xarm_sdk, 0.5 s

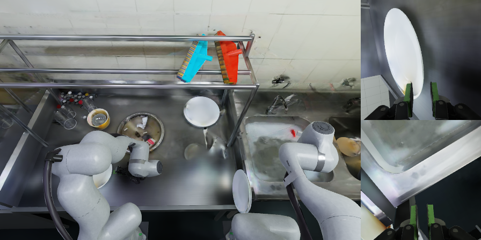R 280 -531 309, -1 -15 -99, -47 -87 14, 15. L 353 419 35, 13 83 -55, 4 -56 -83, 28. Camera -97 35 1250, 57 -1 -82, -1 -100 0
right.set_servo_cartesian([279.8, -531.1, 308.9, 172.0, -3.2, -27.6])
right.set_gripper_position(149)
left.set_servo_cartesian([353.5, 418.7, 34.9, -123.5, -6.2, -5.1])
left.set_gripper_position(267)

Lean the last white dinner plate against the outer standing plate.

right.set_servo_cartesian([289.9, -550.7, 308.7, 172.7, -4.2, -29.1])
right.set_gripper_position(146)
left.set_servo_cartesian([346.7, 416.3, 19.6, -120.7, -6.3, -5.7])
left.set_gripper_position(266)
